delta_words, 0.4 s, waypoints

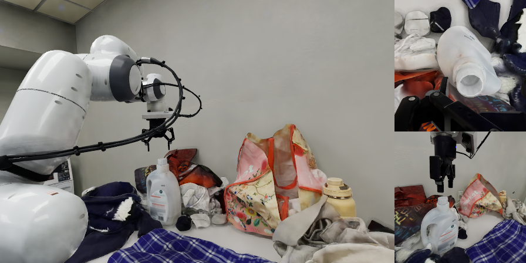R -183 97 992, -1 100 0, -99 -1 -14, 88. Camera 440, 0 2 100, 100 6 0

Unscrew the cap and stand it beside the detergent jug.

R right 7 down 12 away 22 tipaway 0
